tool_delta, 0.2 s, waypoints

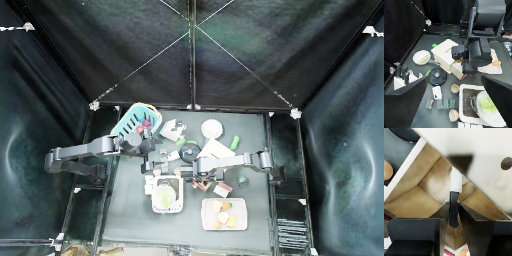R 46 1271 282, 5 100 2, 100 -5 3, 12. L -148 1050 345, 78 62 10, 13 -1 -99, 86. Camera 1340, -1 92 40, 100 1 0

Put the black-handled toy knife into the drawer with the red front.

R500499501500501500488
